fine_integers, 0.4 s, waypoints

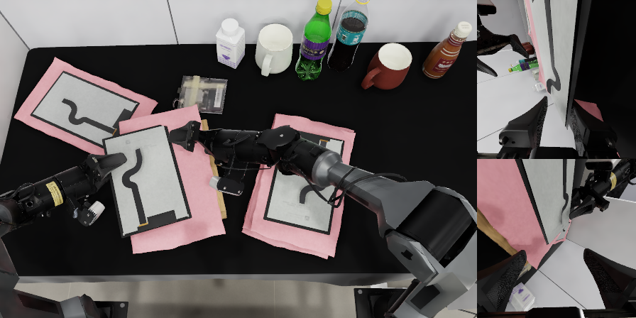R 324 84 147, 33 79 -52, -10 57 81, 100. L 309 250 87, 56 -71 -44, -9 47 -88, 36. Camera -11 -3 857, 39 0 -92, -4 -100 -1
32385,8371,14657,966,24725,13083,9965,30856,25036,8682,-5132,22764,-13213,3634

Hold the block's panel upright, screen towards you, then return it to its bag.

32443,8331,14639,944,24762,13052,9980,30942,25285,8513,-5254,22745,-13106,3587
